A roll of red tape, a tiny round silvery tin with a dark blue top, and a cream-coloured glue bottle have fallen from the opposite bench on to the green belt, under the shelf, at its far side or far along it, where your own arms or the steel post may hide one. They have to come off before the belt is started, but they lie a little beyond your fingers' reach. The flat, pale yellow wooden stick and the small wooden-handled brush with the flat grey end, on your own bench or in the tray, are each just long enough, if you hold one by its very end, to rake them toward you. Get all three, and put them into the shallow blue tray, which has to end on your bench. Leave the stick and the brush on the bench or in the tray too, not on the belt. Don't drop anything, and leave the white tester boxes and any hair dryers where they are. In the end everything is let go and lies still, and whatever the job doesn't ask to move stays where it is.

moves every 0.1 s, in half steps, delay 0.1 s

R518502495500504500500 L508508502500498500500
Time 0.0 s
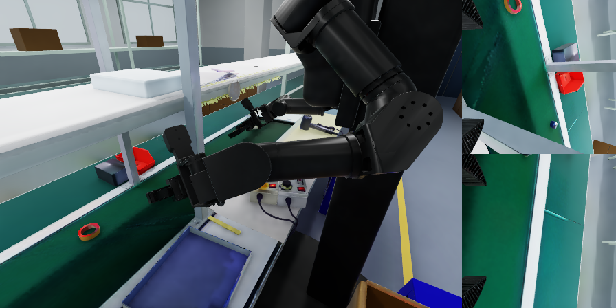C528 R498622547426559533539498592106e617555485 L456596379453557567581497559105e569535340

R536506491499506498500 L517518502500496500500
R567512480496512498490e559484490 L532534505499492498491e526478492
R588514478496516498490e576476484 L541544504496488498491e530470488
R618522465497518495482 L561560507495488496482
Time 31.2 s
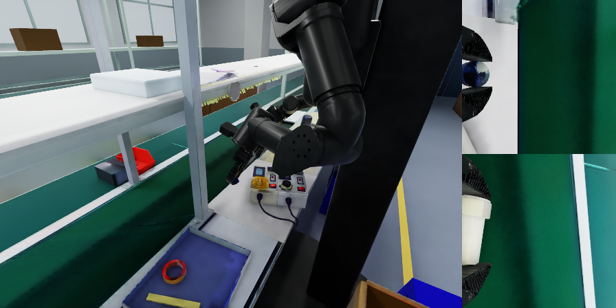C528 R520633541444575536554500584080e629545511 L499624426464590523549498587032e547539339

R429496363500430500490e473500525 L459494342505492520490
R429496363500432500490 L446496347510496526490
R425494368501432502490 L440500345511498528490
R428496364501430502490 L436502343511500531490e549424470
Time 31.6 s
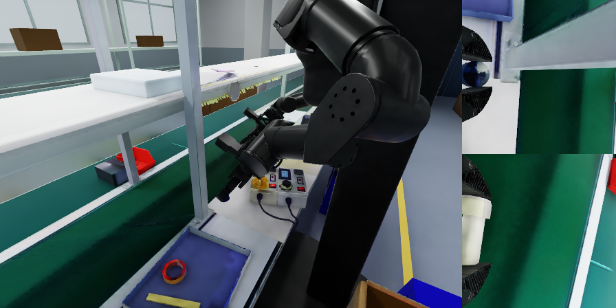C528 R506634512434575504507501600080e622545516 L487622397447580529546498589032e553519322

R433496377501436502490 L440502353510500529490e552458491
R438496386501442502490 L444504360510496526490
R446496404501450502490 L447514390508498523490
R452498419501458502490 L457528412505498518490
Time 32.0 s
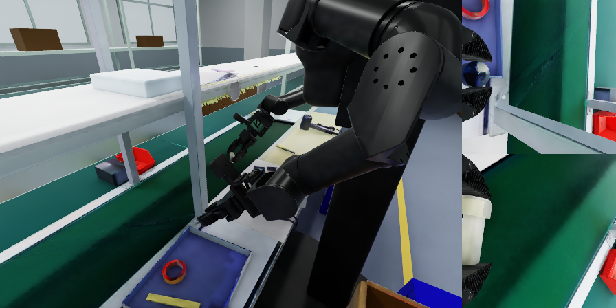C528 R495634488438575476465501594080e609546520 L476623372434565536547499588032e559514320

R464516445501470502490 L461546451504498511490
R472530458501480502490 L468564472501498506490
R489554481503490501490 L476572498
R492562491 L480574505
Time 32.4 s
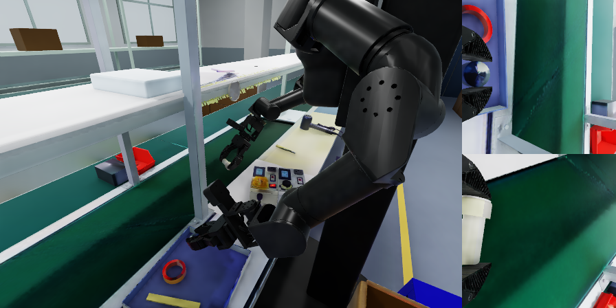C528 R489639479441574467451500587080e599548518 L470634365430561537547500588032e558524326

R502556499 L485558511
R500540500 L486542508e494544538
R496518500500498500520 L494522506501500502521e499526523
R496504500500498500520 L496508500501500502521
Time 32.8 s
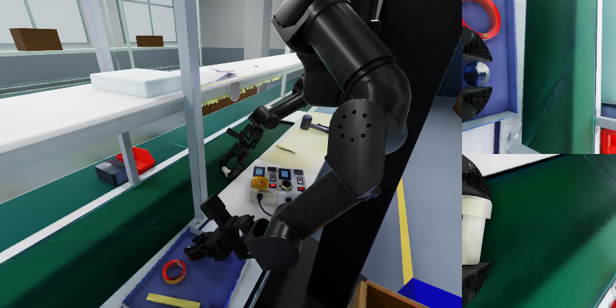C528 R490649479442575467451500587081e596550514 L468643366430561537547500588033e556533332

R496496500501498502518 L497500499500500500519
R497498499501498502509 L498500501500500500508
hold
hold
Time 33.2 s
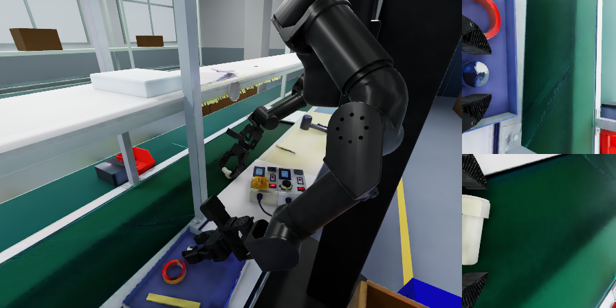C528 R490648479442575467450500587100e595550514 L467643366429560537547500588052e556534333

hold
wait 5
R504490502 L504478500
R506480503 L506456499
R512464505 L513432499
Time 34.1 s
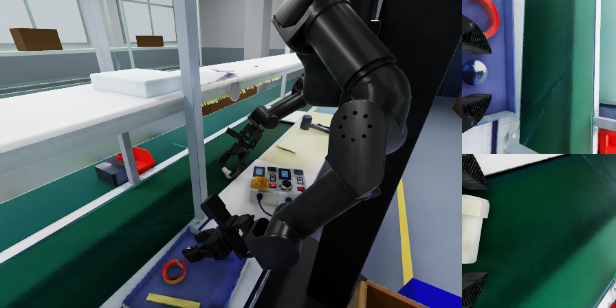C528 R490646479442574467449500586100e597549516 L468639367429560537547500588052e558530330

R514452508 L519418505499502498500
R517444513 L531432531496506493500
R520440514498502501500 L538450550492508491500
R523450521498506501506 L552466588490514487505
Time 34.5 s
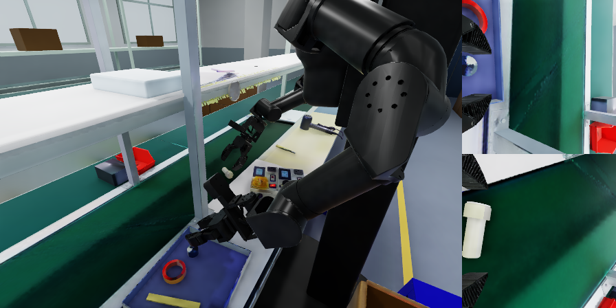C528 R494636481442574466450500587100e603546521 L473626372432564537549501587052e560519323

R525460525500508500506 L564478613488518484505e498478488
R531476535500512500505 L574480635489520481507e494498497
R533484541499514503500 L575478641489520481505
R545494555500518500500 L570478649490522483506
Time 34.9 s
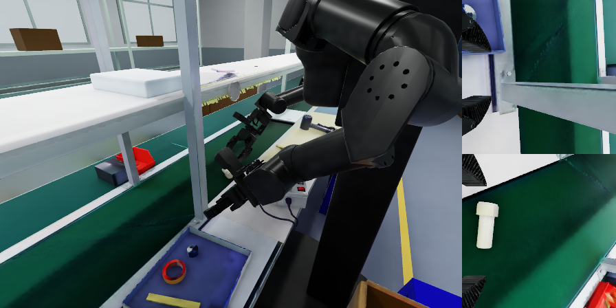C528 R499630488439574471457500590106e611542525 L487623395447576537560503580058e557518322

R550494564500520500500 L563480653490522483500
R555494572500524500500 L552488657492524486505
R559496577498526501500 L537492663497524490500e471608583
R561496576499524503500 L523506662499524494500e469610600
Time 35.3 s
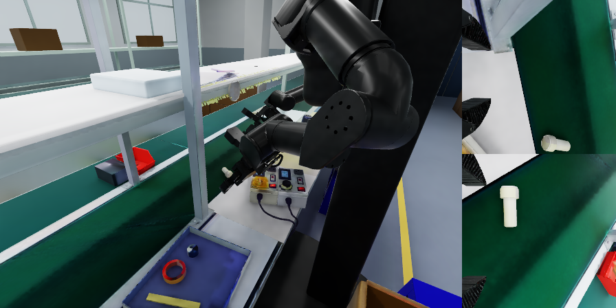C528 R509629502434573481472500596106e623537528 L499623424462584538572501569064e550532331

R561496576501524502500e562470500 L508512661502524496500
R556496570500524500500e554472497 L490526653505526502500
R553496564500522500500 L482534651507526505500
R546498557500518500500 L475542638506524506500
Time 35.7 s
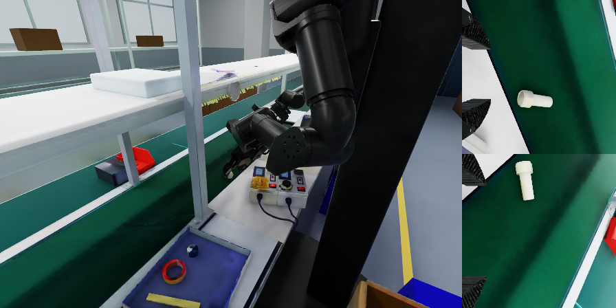C528 R520628516431572492488500599106e633531528 L499628455470583546583499556064e540548351

R539498549500516500500 L473540635508524507500
R532498540500514500500 L475534611507520505500
R529500534500512500500 L480530590505516504500
R520500523500508500500 L486522561504510502500
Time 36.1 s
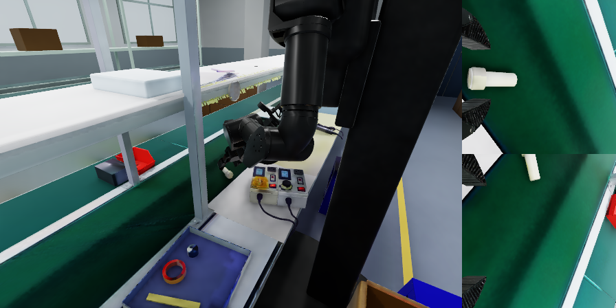C528 R526627524430571498498500600106e637527529 L494635478474580555590499543064e530555367

R515500519 L490514540502508503500
R506500510 L495508516
R503500505 L499502507
hold
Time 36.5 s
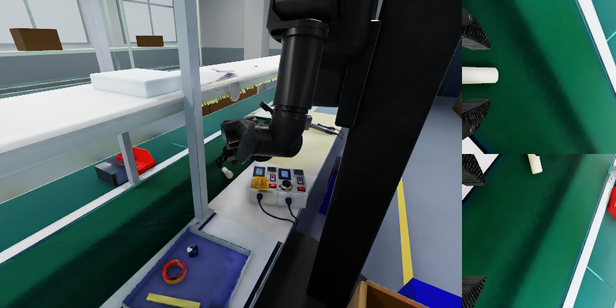C528 R528627526430572500499500600106e638526530 L493637483475579556591500540064e527555373

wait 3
L499514503
L498526505
L498540505499500498496
L498544508
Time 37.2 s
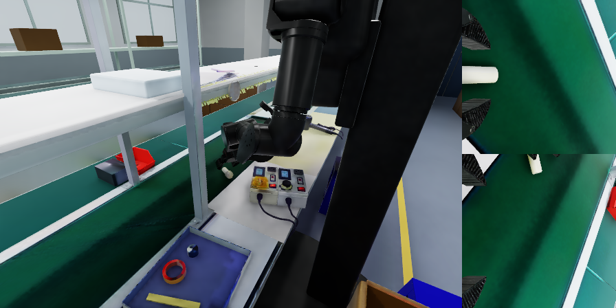C528 R528627526430572500499500600106e639526530 L493641484475579556592500540064e527556375

L496536505500500500495
L499526503
L500514500500500500460
L501504502500500500460e489498501
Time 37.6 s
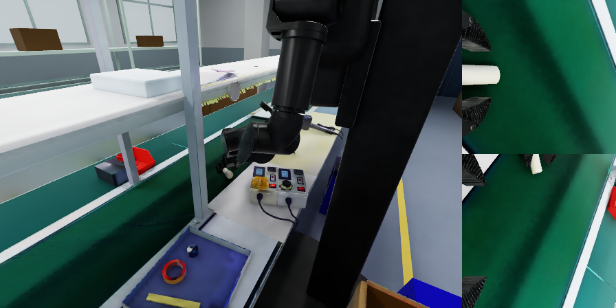C528 R528627526430572500499500600106e639526530 L493647485475579557592500540051e527556378

L500500500500500500460e488498500
L496502498498500501468
L497502495498500501473
L497502495498500501473
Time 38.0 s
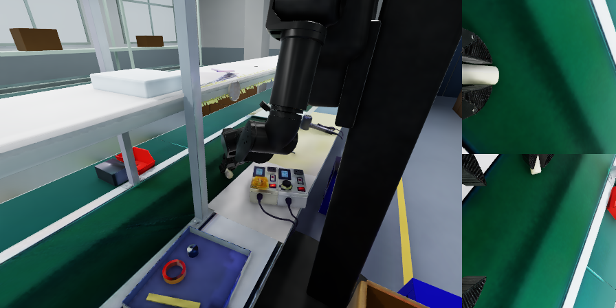C528 R528627526430572500499500600106e639526530 L493647486475579557592500540028e526556378

L498502497500500500473
L498502497
hold
hold
hold
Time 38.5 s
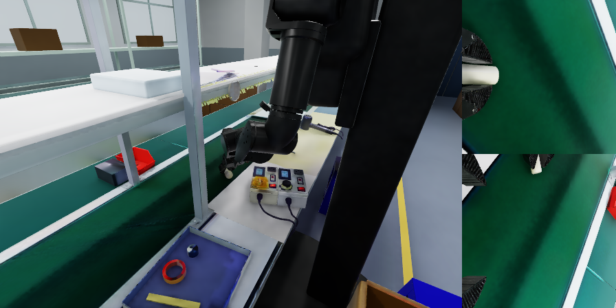C528 R528627526430572500499500600106e639526530 L492647486475578557592500540028e526556376

L504482491
L508462482
L513430474
L515410466502498499490
L516414438503490501490
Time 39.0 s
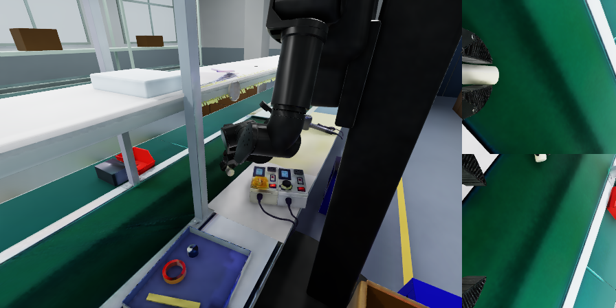C528 R528627526430572500499500600106e639526530 L495636479475580555591500541028e528554368

L515424418503482501490
L524444381502474499490
L523448365502470499490
L520462349499470498490
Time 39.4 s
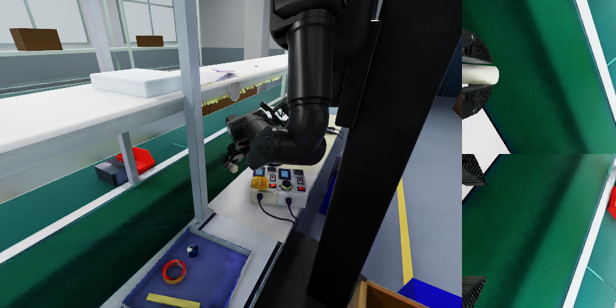C528 R528627526430572500499500600106e639526530 L498623457466579551583501555028e537546349

L512466351502472499490e575416389
L500476346500476500490e563402396
L495484344500480500490
L482492342500486500490
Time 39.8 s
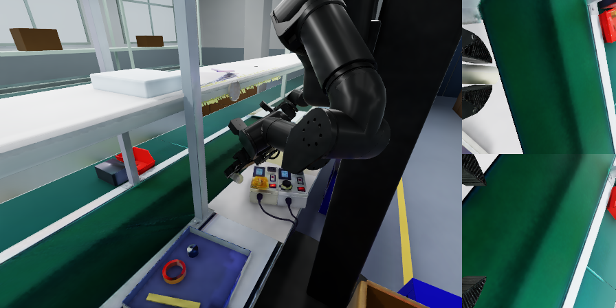C528 R528627526430572500499500600106e639526530 L497618426457578545572500569028e547529328

L479498342499488498490
L471504339497490499490
L469508340497492499490e528412468
L466510338497494502490e535428480
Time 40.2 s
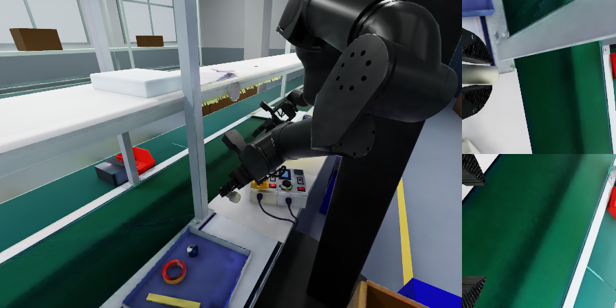C528 R528627526430572500499500600106e639526530 L492618396455578543568498573028e551509316

L463508337497492502490
L467510349497492502490
L468508362498492501490
L476522392498494501490
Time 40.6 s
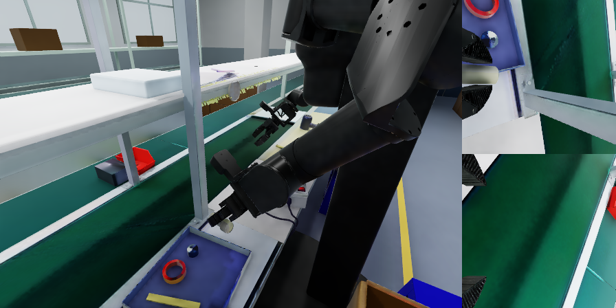C528 R528627526430572500499500600106e639526530 L486620367453578541565499576028e554501314

L478536416
L487556452
L491570475500496500490e507568524
L495574496e508576530
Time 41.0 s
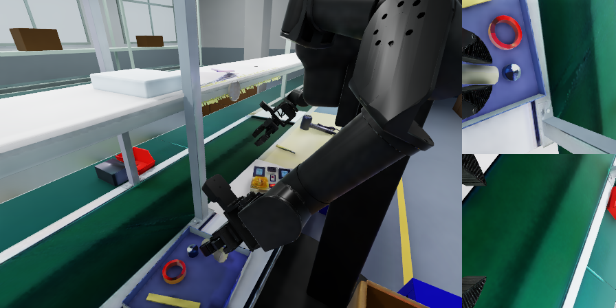C528 R528627526430572500499500600106e639526530 L483631354453579539564501577028e554506316

L495574503
L496556505
L497540506
L497520506503500501531
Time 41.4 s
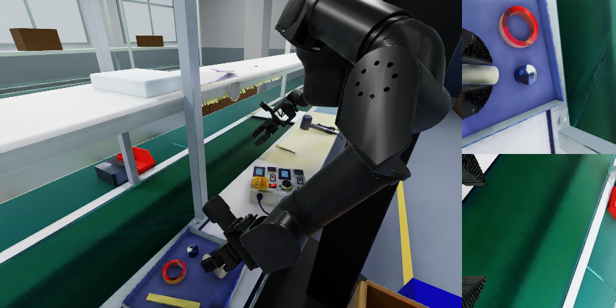C528 R528627526430572500499500600106e639526530 L483643354452579538563500577028e555517321

L498506505503500501531
L500500504501500502528
L503500505501500502512
L500500504
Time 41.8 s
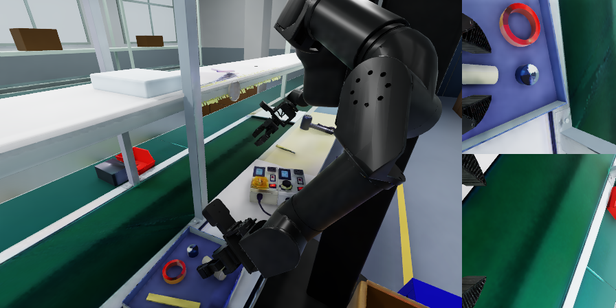C528 R528627526430572500499500600106e639526530 L483644354452579539564500577057e554519322

hold
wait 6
L500480500
L500462500
L502432496
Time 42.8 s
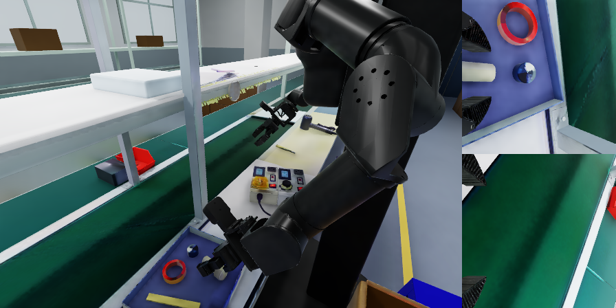C528 R528627526430572500499500600106e639526530 L482640355452578540563500578058e555515320

L506412494
L509412492
L513420490
L511444491
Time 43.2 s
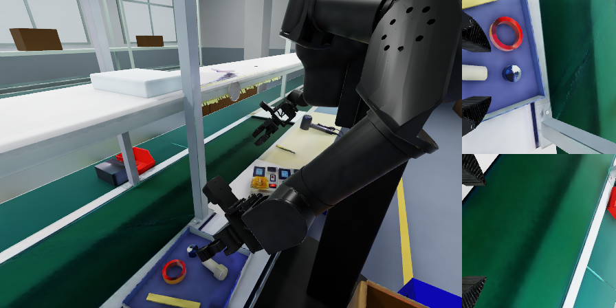C528 R528627526430572500499500600106e639526530 L484623354451578540563500578058e557502315

L508462493
L504482495e513486499
L502494496e511496503
hold
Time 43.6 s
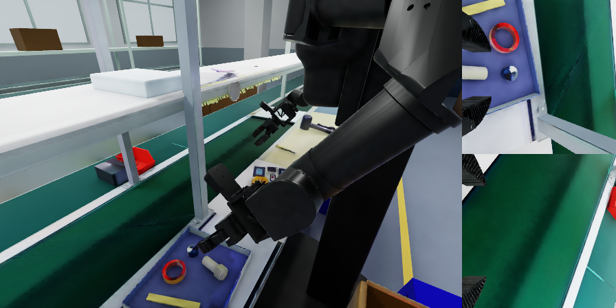C528 R528627526430572500499500600106e639526530 L485619353452578539563500577058e559496314

hold
hold
hold
hold
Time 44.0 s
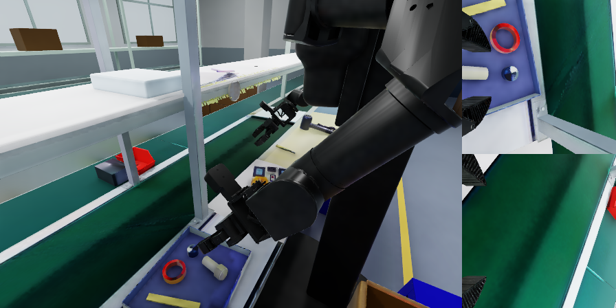C528 R528627526430572500499500600106e639526530 L485618353452578539563500577058e560496314

hold
hold
hold
hold
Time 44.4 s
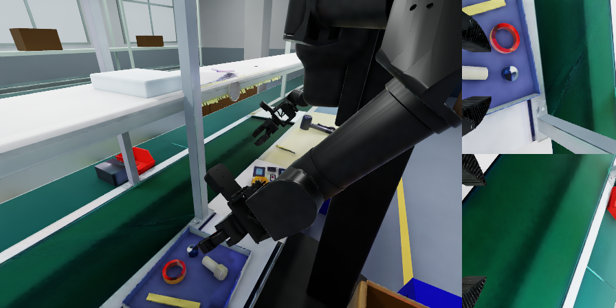C528 R528627526430572500499500600106e639526530 L485618353452578539563500577058e560496314

hold
hold
hold
hold
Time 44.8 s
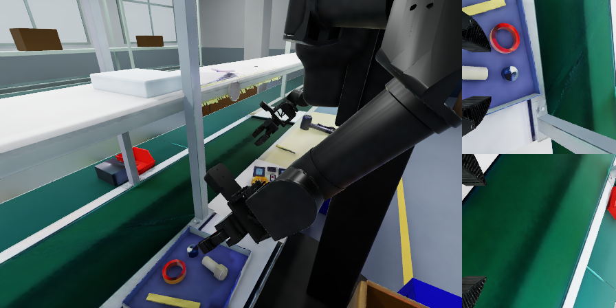C528 R528627526430572500499500600106e639526530 L485618353452578539563500577058e560496314

done
